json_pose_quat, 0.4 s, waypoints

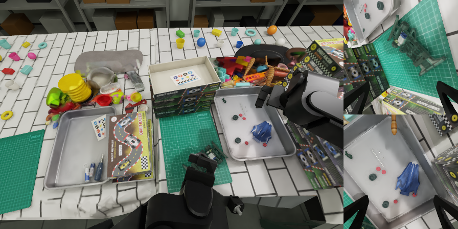R 480 -307 133, 22 -12 -97, -47 -88 0, 99. L 300 -43 103, 65 -20 -74, -70 22 -68, 99. Base. Camera 218 24 566, 50 1 -86, 0 -100 -1
{"right": {"position": [0.480, -0.307, 0.133], "rotation": [0.030, 0.963, -0.239, 0.123], "gripper": 0.099}, "left": {"position": [0.300, -0.043, 0.103], "rotation": [0.217, -0.552, 0.750, -0.292], "gripper": 0.099}, "base": [0.000, 0.000, 0.000]}

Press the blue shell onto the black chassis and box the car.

{"right": {"position": [0.473, -0.313, 0.118], "rotation": [0.033, 0.944, -0.303, 0.124], "gripper": 0.092}, "left": {"position": [0.300, -0.049, 0.096], "rotation": [0.215, -0.560, 0.739, -0.306], "gripper": 0.043}}
